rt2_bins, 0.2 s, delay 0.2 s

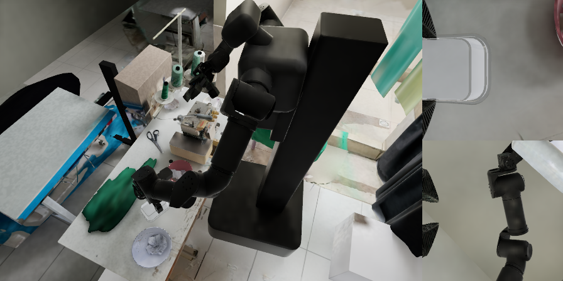R 283 25 437, 1 99 13, -75 -7 66, 27. L 368 400 42, 1 2 -100, -85 53 0, 72. Camera -22 780 1197, 16 -58 -80, -96 -26 0

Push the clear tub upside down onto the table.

0 128 128 128 128 128 128 179 128 128 128 129 128 128 15
